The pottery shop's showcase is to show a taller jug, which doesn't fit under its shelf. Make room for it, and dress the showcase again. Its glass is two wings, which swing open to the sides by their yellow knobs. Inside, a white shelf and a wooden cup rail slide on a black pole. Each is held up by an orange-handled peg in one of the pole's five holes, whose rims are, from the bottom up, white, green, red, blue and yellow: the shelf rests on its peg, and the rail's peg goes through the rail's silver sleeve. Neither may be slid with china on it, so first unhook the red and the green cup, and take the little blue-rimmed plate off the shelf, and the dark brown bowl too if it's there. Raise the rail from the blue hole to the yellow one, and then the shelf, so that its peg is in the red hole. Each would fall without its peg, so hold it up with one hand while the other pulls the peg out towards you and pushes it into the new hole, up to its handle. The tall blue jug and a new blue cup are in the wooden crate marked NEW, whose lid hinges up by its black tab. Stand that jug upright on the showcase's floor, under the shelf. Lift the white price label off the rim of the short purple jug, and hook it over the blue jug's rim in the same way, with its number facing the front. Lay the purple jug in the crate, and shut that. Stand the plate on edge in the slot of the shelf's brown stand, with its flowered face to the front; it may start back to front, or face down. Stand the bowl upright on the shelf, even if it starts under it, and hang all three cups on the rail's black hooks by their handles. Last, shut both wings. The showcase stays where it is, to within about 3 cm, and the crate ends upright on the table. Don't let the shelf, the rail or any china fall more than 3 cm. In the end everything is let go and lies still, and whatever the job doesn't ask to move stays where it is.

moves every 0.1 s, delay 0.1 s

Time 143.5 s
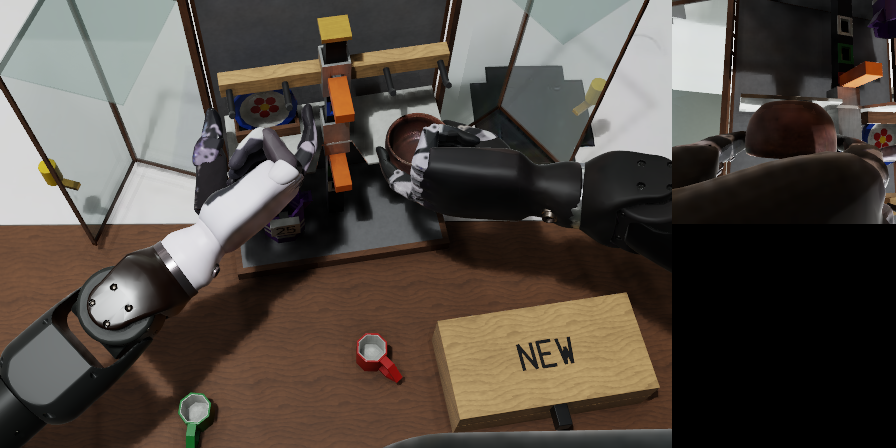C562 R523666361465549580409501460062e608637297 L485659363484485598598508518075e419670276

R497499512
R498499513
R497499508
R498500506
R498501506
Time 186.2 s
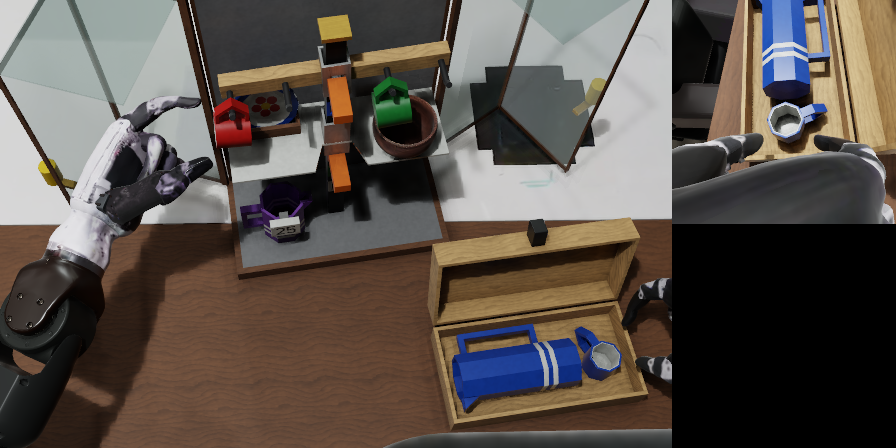C562 R578699322438577484489512599039e631671252 L472657356592465517479490597053e419680264

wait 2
R496507498500501500500
R493512497500503500500
R491513496500503501500
R493507498e487519495
R495506499500502501500e484521496
R493506499
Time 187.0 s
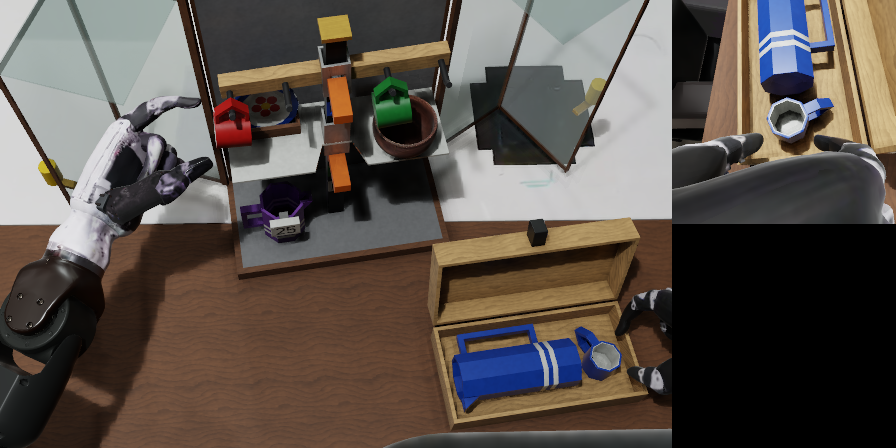C562 R577704321438578487493512599039e628676250 L472657356592465517479490597053e419680264

R493507497500502501500
R495506498
R494506498500502501500e484518495
R494506498e481521495
R493503498
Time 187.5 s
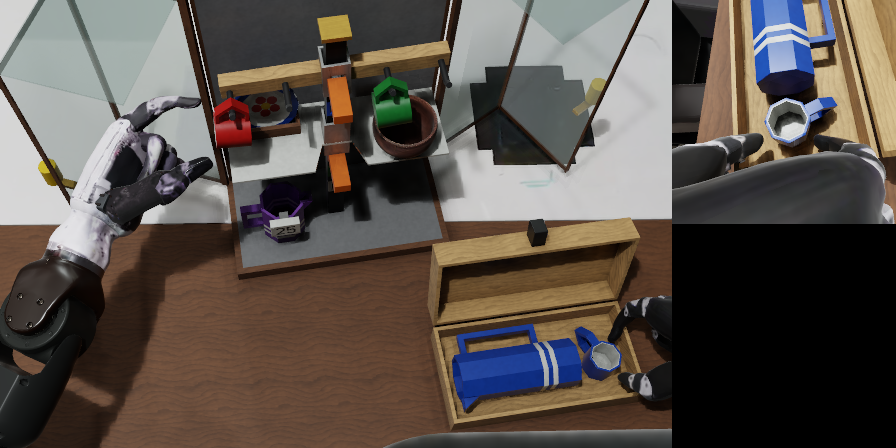C562 R575707320438578488496512599039e624682249 L472657356592465517479490597054e419680264

R496501500
R499499501501501500472
R500499501501501500472
R499499500500500500489
R499499500500500501490
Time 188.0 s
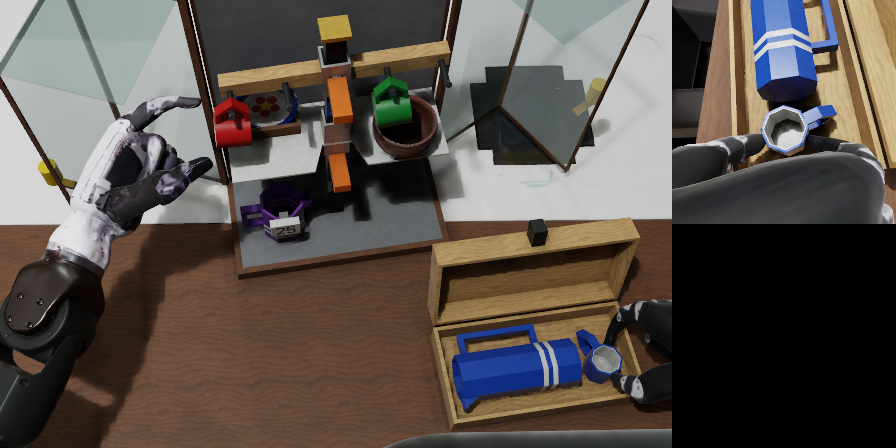C562 R574708320438577488496512599030e621684248 L472657356592465517479490597054e419680264

R499499500500500501490
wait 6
R500490500
R500480500
R499472501502498499490
R500468502503497499490e504491513
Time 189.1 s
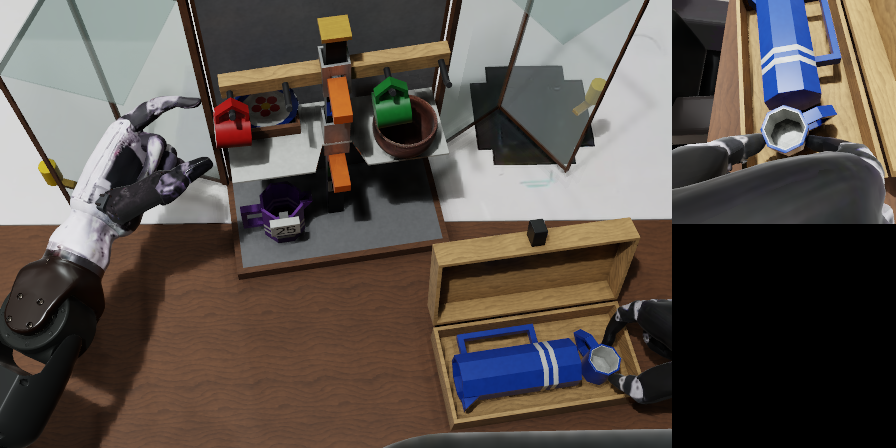C562 R573702319436576487495513599030e621683249 L472657356592465517479490597054e419680264

R496472500505490500490e504492509
R491476498508484500490
R488483495509482499490
R485487494509482499490
R477493489506483501490
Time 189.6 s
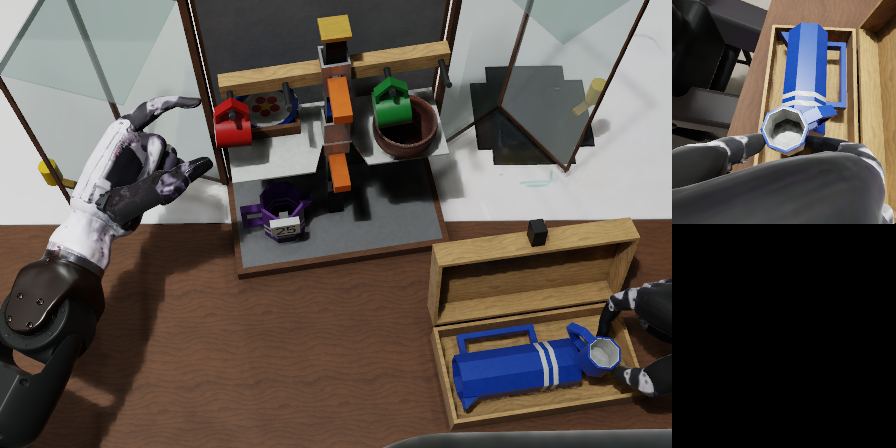C562 R568692316440577479470502595030e623680253 L472657356592465517479490597054e419680264

R471496486503485502490e504493506
R470499486501487502490e504493507
R471502488500488499490
R468503490500488499490
R464504489499487499490
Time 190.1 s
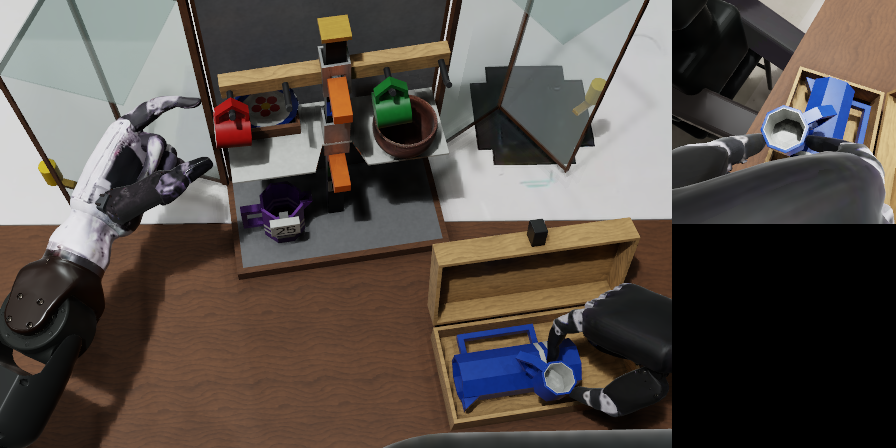C562 R554692309444577468450500587030e622679257 L472657356592465517479490597054e419680264

R474503492499490499490e494497516
R473503496499490499490e494494520
R469505497499489498490
R464506498499487498490
R474503498499491499490
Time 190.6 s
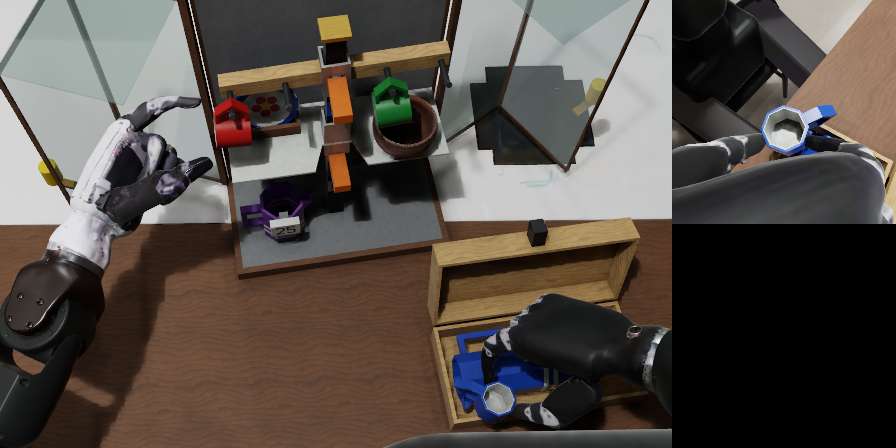C562 R539695305453576455434503575030e616678267 L472657356592465517479490597054e419680264

R474504501499491498490e486492525
R469507503498488496490e481489531
R464507505499487496490
R473502504500491498490
R473504505500490498490
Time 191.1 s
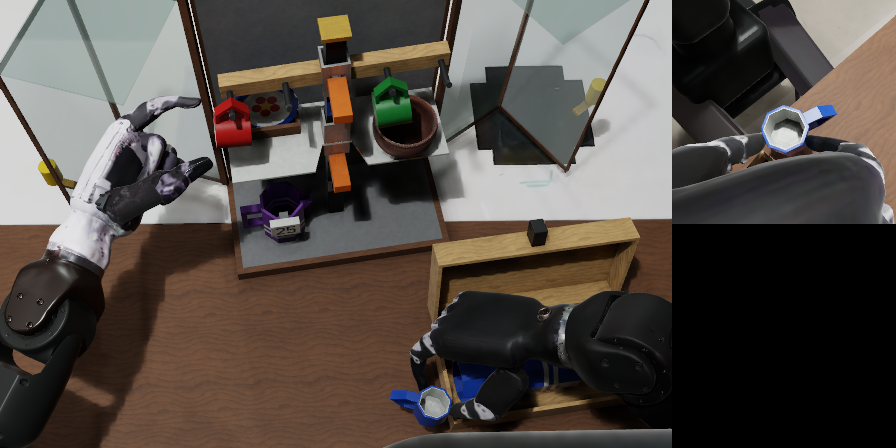C562 R525697305463576446423507563030e605676279 L472657356592465517479490597054e419680264

R470507508499487498490e476486528
R466508510499487497490e471483531
R477503508501492498490
R480504508501493499490
R480508507501492499490
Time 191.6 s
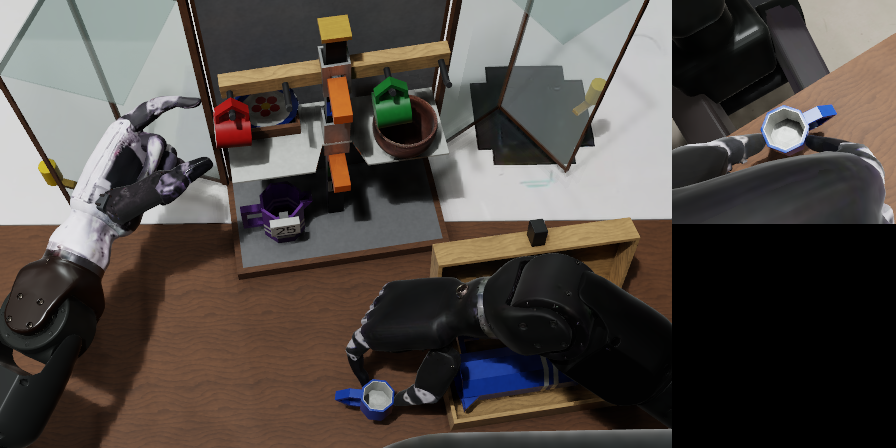C562 R513701308476576440413511549030e594673288 L472657356592465517479490597054e419680264

R482509508500493499490
R483506506500493500490e484489513
R486505506501495500490e488488512
R494503504501497499490
R497504501
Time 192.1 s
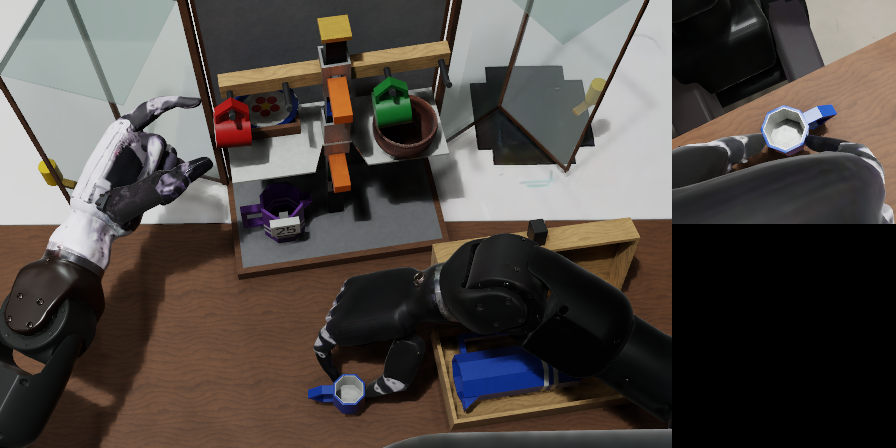C562 R507704310482576438409512541030e588670292 L472657356592465517479490597054e419680264

R499506501
R500508500
R500509500
R500510500
R500510499e502496502
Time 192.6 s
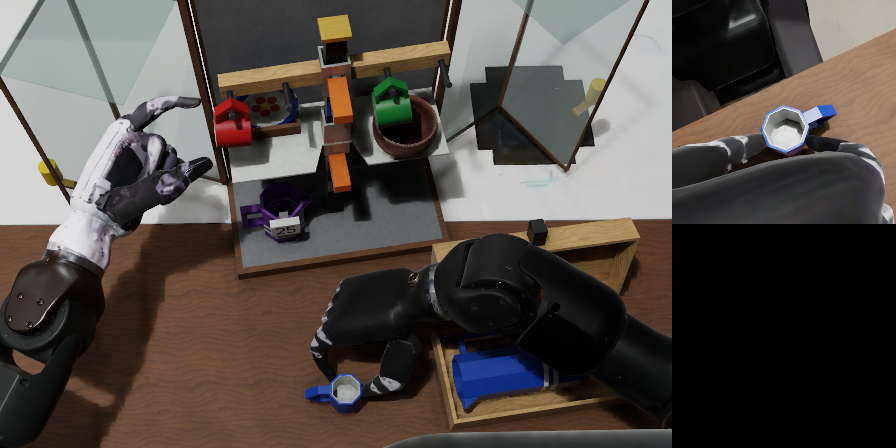C562 R507707311482576438409512540030e587670293 L472657356592465517479490597054e419680264

R500506499e503495503
R502503500
R502500502501501499532
R502501502501501499532
R502501502501500499517
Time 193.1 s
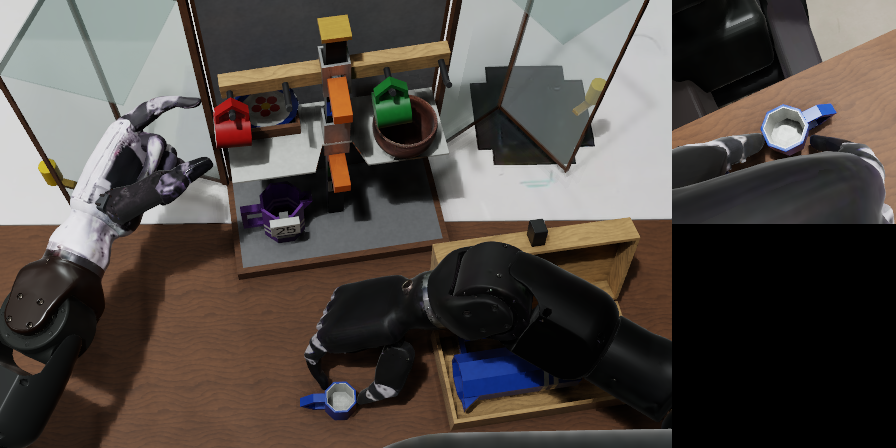C562 R506709310482576438409512540048e586670293 L472657356592465517479490597054e419680264

R501500501500500500505
hold
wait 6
R500491508
R500482517
R501481517505505498500
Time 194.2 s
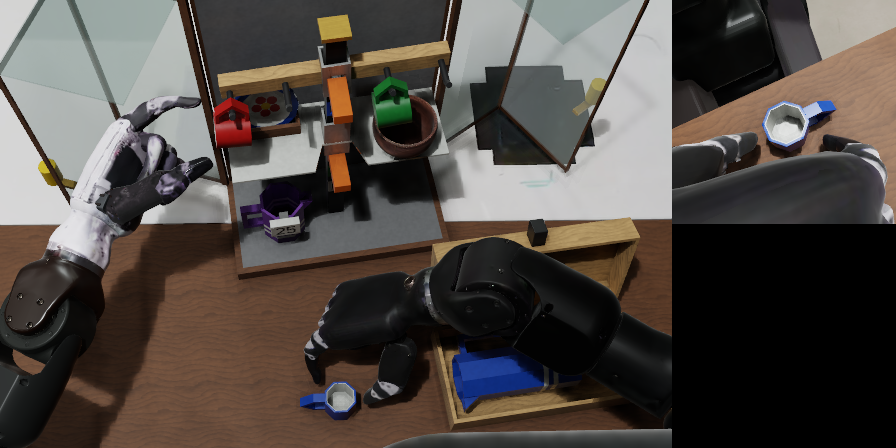C562 R506706313482576437409512540050e587668294 L472657356592465517479490597054e419680264

R502485513509510496500
R503491502510511497496
R505496496510512497500
R506501491511512499500
R507504490511512500500
